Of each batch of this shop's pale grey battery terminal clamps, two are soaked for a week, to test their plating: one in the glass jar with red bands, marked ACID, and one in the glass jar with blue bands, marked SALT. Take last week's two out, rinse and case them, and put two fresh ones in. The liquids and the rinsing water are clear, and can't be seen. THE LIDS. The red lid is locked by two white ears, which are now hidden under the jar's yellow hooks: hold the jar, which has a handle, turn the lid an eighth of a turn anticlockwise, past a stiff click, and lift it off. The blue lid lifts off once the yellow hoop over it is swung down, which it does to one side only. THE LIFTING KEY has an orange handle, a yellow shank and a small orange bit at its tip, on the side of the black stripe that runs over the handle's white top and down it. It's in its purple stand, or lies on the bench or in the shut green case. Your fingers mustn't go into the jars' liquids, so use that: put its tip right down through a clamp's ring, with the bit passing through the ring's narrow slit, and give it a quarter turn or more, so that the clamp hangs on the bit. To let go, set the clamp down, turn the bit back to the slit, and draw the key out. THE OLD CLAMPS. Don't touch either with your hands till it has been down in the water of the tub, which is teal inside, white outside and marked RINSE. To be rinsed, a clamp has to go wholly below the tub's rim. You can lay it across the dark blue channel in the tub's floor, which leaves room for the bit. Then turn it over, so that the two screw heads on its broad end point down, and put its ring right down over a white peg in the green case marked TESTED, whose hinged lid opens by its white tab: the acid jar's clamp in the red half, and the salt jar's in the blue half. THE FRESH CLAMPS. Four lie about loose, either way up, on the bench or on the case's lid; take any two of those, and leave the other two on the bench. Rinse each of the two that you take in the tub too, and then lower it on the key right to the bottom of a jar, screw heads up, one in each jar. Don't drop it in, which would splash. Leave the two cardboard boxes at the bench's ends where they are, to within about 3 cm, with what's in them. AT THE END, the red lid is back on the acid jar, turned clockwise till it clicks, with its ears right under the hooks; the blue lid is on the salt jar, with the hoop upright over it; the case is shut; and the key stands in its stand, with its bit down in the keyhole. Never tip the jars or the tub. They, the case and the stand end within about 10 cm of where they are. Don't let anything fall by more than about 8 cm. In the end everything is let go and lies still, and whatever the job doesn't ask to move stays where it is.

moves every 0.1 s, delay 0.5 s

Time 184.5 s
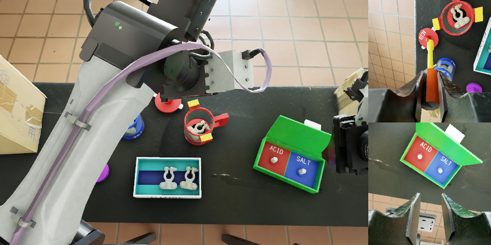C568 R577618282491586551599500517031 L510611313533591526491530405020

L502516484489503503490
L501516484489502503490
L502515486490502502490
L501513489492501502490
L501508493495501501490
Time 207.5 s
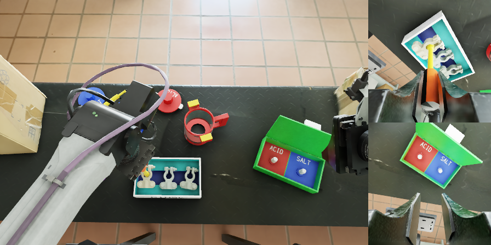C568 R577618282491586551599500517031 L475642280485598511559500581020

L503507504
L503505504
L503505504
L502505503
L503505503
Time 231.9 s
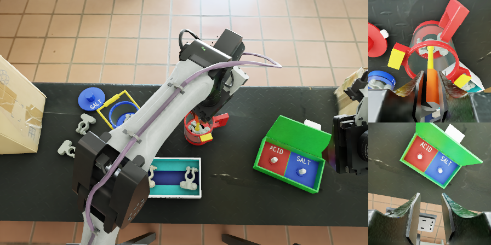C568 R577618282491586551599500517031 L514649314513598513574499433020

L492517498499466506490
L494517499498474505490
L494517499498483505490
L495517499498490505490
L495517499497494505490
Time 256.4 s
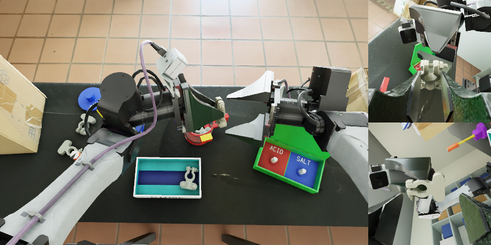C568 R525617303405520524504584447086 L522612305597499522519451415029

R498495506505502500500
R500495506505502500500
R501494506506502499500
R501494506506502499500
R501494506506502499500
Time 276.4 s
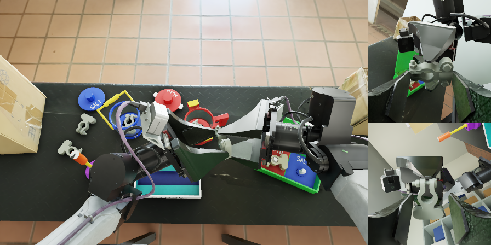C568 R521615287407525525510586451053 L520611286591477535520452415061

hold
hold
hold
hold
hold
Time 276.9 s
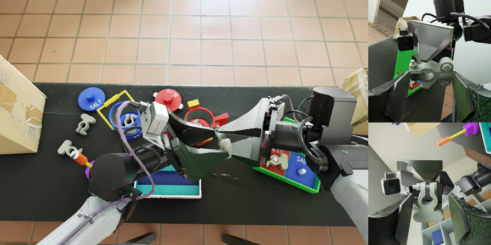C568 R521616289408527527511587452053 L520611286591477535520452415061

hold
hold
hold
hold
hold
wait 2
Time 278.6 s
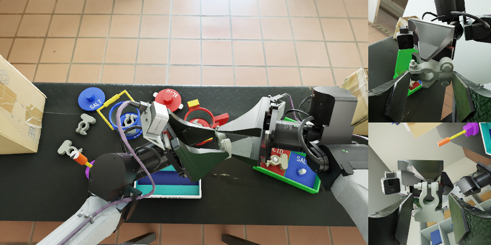C568 R521616289408527527511588453045 L520611286591477535521452415061

R500501499499500500473
L500500500499500500523
L500500500499500500523
L500500500500500500521
hold
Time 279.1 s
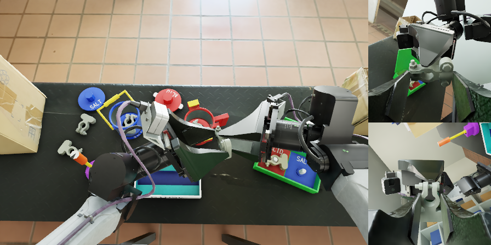C568 R521615289408526528511588453028 L520611286591477535520452415061

hold
hold
hold
R511502492499499499490 L490512494496501503500
R521503485498498497490 L480522489493502505500
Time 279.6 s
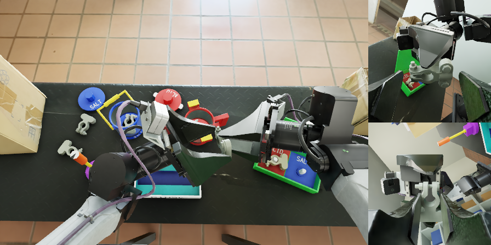C568 R521616289408527527511587452028 L521611286591477535520452415083

R532507486501500491490 L469525487490500509500
R536511488503500485490 L464525483489500511500
R542525491504500475490 L467519483489499514500
R548538493504502465490 L471522484487499516500
R555546493505503458490 L475526486484499518500
R560550493506504454490 L475524489484498518500
R564549494507505451490 L473521490485498519500
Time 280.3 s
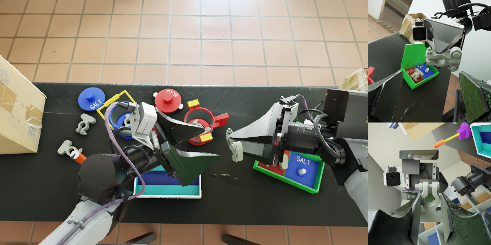C568 R532616288412536532520588456028 L510612286590483541528451417083

R566545496509506449490 L472521488485497519500
R568543496511507448490 L470521486484497520500
R570545499511508448490 L468521484484497520500
R574544504512509447490 L463521483483495522500
R576540509514509447490 L461521481482494524500
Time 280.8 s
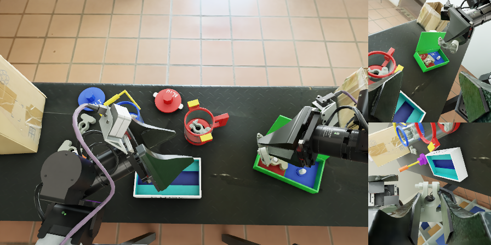C568 R553630288443570543558572462028 L497613286586504551546451426083

R570537508514509450490 L452521482479491528500
R563534507514508454490 L443522484477488531500
R548530506510506465490 L433521485475485535500
R535526506507505475490 L428519483474485537500
R525518509505504484490 L431516482475485536500
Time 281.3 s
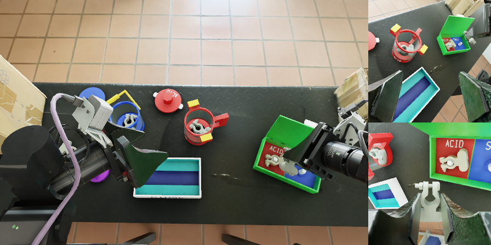C568 R574647284493584553587531462028 L482613287573532560568459439083

R518515508502503490490 L433513482476486534500
R513509508502502493490 L449512483480489527500
R511505506502502494490 L460510486483491520500
R509502505503502494490 L477509486488495512500
R509503504502502495490 L488506488492498506500
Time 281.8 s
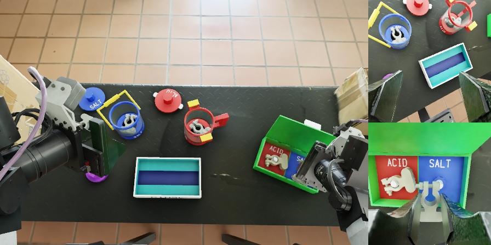C568 R584660282518581555591507460028 L458615289539567562591480464083

R508503503502502495490 L496505489494500503500
R508503503502502495490 L499503491496500501500
R507502502502502496490 L501503493496500500500
R505501502501501497490 L502502494497501499500
R503500503 L502502495497501499500
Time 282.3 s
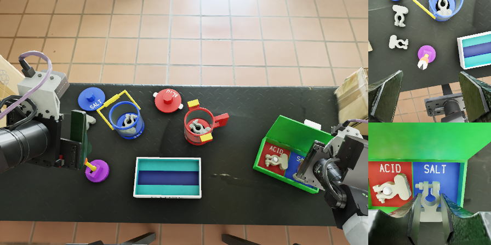C568 R586662283520581555592505460028 L443617288513583554597500476083

R501500502 L502502497
L502501498
hold
hold
hold
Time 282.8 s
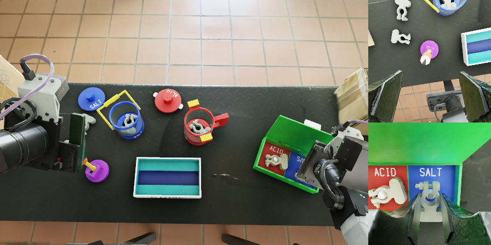C568 R588663284525579556591501458028 L443617286512585551597501476083

hold
R499503498499500501490
R499506497497500501490
R499507496497500502490
R498509496496500502490
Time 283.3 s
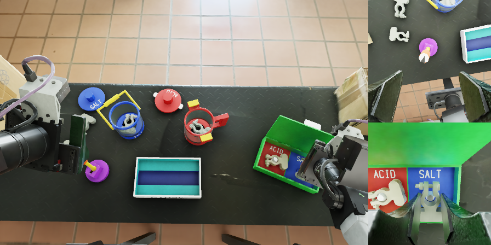C568 R588663284525579556591501458028 L443618286512586550597500476083

R498509496496500502490
R498509496496500502490
R498510495496500502490
R498512494494500502490
R500500500500500500490
R500500500500500500490
hold
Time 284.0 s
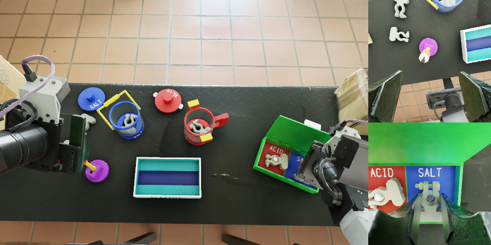C568 R588665283524581554591501458029 L443618286512586550597500476083

R500503499
R500499500
R500494502500500501490
R500495502
R500495502
R500495502
R500495502
R500495502
R500495502
R500495502
R500495502
R499496501
R498498500
R498500498
R499500498
R499500499
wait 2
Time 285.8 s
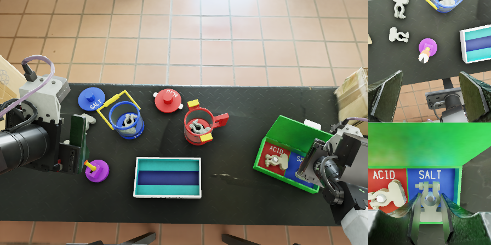C568 R588663284524581554591501458029 L443618286512585550597500476083

hold
R500502500500500500490
R499505499498500501490
R499508498497500501490
R499508498497500501490
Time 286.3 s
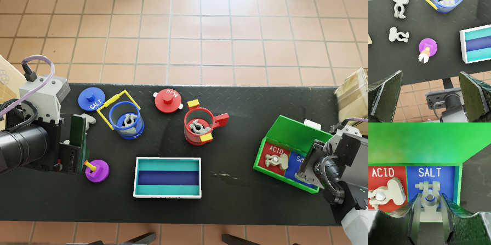C568 R588664283524582552591500458029 L443618286512585550597500476083

R499508498497500501490
R499509497497500501490
R499510497496500501490
R499508497497500501490
R500506498
R500504498
R500507499
R501510500498501499490
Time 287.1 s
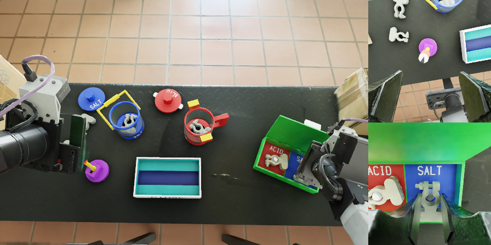C568 R587667282522584549591500459029 L443618286512585550597500476083

R500512499
R500513498498500499490
R499511498
R499510498
R499509498
R499508497
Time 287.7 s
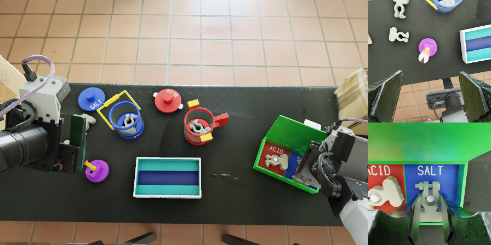C568 R587669282521586547591500459029 L443618286512585550597500476083

R499508497
R499508497
R499508497
R499508497
R499507496
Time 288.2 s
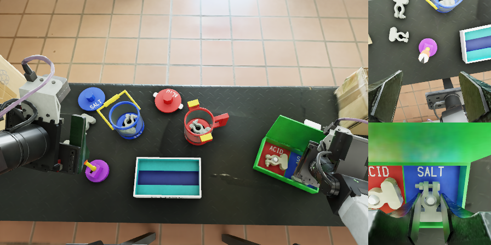C568 R587669283521586547591500459029 L443618286512585550597500476083

R500500500
R500500500500500500490
hold
hold
R500500500500500500514
R500500500500500500508
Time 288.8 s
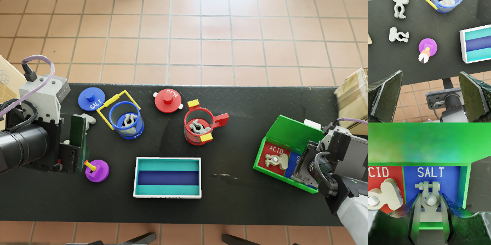C568 R587670283522585547591499459029 L443618286512585550597500476083

R500500500500500500507
hold
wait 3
R498491494497500501500
R497483489495500502500
R496468488493500502500
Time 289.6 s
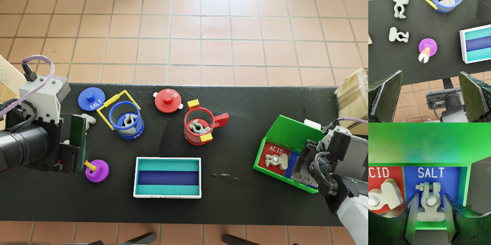C568 R587669282522586546591499459037 L443618286512585550597500476083

R496455490494500503500
R497441497492500504500
R496435498488500505500
R495429502486500507500
R494432501484501508500
R493449503480501511529
R492464508477501512529
R492486513474500514518
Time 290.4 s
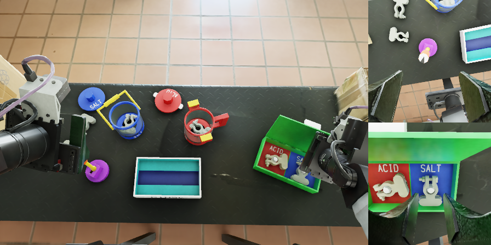C568 R588647288521587545591499460037 L443618286512585550597500476083

R492500516474500514500
R493518517474501514500
R493530519475501514500
R493531512479501512500
R493527505482501510500
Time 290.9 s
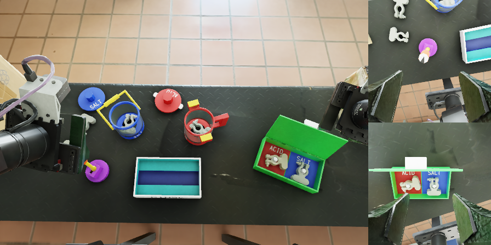C568 R590628301515593534591500459065 L443618286512585550597500476083

R492511494488501507500
R492499490492501505500
R492495487494501504500
R493494487494501504500
R493495488494501504500
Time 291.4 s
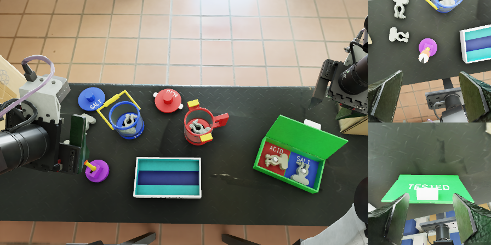C568 R592641315503599511591502459065 L443618286512585550597500476083

R493495488494501504500
R494497489494500503500
R495500489494500503500
R497502492495500502500
R498502495
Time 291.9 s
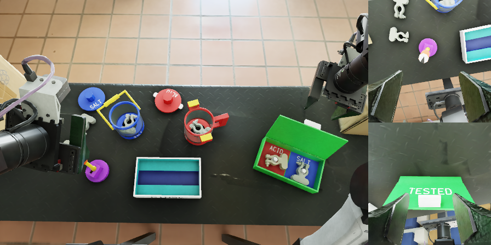C568 R591641315501600509591503459065 L443618286512585550597500476083

hold
hold
hold
hold
hold
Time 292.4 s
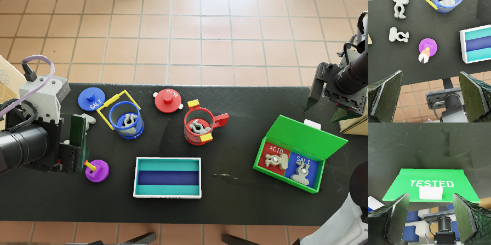C568 R589641312498600504591503458066 L443618286512585550597500476083

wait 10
R500509500496500501500
R499518499491500502500
R498526497488500503500
R497529492485500504500
R493516482488500503500
R490502475491500502500
R488493469494500501500
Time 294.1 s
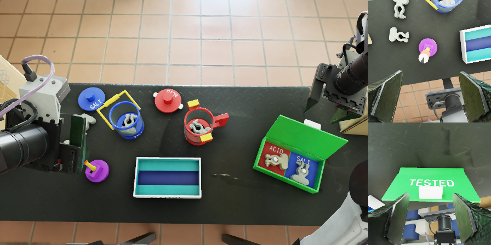C568 R590642313498600503591503458066 L443618286512585550597500476083

R487489465494500501500
R491484474
R495485483
R497489486
R497493486
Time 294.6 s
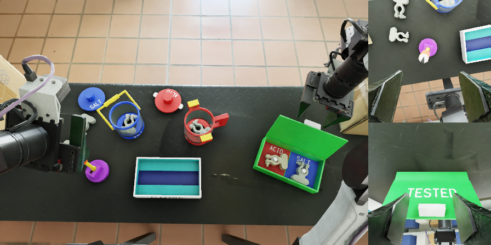C568 R588651310494599489591501459066 L443618286512585550597500476083

R497493486
R497493486
R498493488
R498494491
R499496494
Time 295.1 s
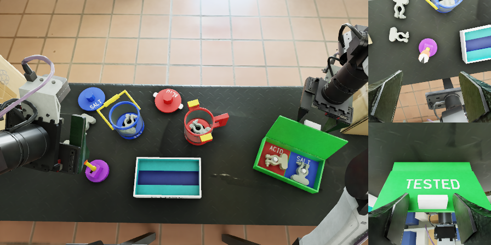C568 R586649307494599489591501459066 L443618286512585550597500476083

R499499497
hold
hold
hold
hold
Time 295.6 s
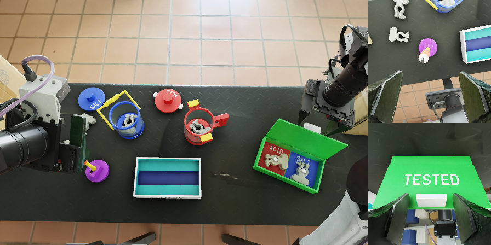C568 R585647304494599488591500458066 L443618286512585550597500476083

R500501500500500500495
R500501500500500500495
R500501501500500500495
R500501501501500500495
R501501501501500500495
R501501501501500500495
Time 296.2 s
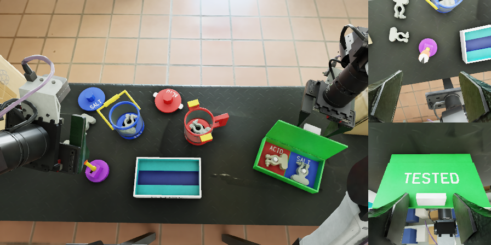C568 R585647303494599487591500458065 L443618286512585550597500476083

R501500502501500500495
R501499503501500500495
R501499503501500500495
R501499503501500500495
R501499502501500500495
